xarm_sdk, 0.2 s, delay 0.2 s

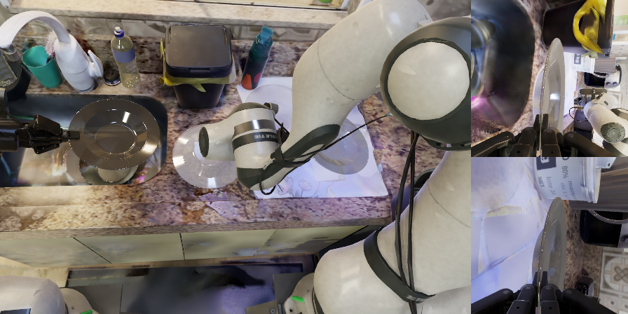R 408 -329 102, 22 -88 -41, 10 -40 91, 5. L 412 298 145, 20 -90 -38, 9 -37 93, 5. Camera -16 0 844, 46 -13 -88, -7 -99 11
right.set_servo_cartesian([408.2, -329.3, 102.0, 114.3, 0.1, 14.0])
right.set_gripper_position(51)
left.set_servo_cartesian([411.6, 297.7, 145.1, 112.3, 0.3, 12.8])
left.set_gripper_position(47)

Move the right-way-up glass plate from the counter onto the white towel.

right.set_servo_cartesian([406.3, -328.8, 99.4, 115.1, 0.4, 14.0])
right.set_gripper_position(0)
left.set_servo_cartesian([411.6, 297.7, 145.1, 112.3, 0.1, 12.8])
left.set_gripper_position(3)
